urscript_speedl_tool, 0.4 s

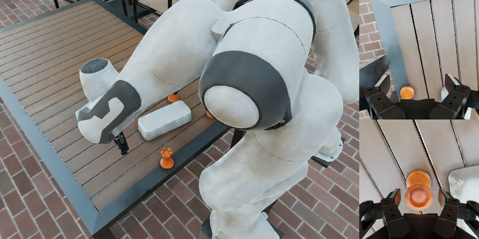R -33 857 913, 0 100 0, 32 0 -95, 60. L -207 726 502, 0 100 0, -53 0 85, 85. Camera 937, 0 77 64, 100 0 0

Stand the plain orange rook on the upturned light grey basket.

speedl(in_tool([0.000, -0.001, -0.001, 0.00, 0.00, 0.00]), a=5) # right
rq_move(196) # right
speedl(in_tool([0.000, 0.000, 0.000, 0.00, 0.00, 0.00]), a=5) # left
rq_move(1) # left
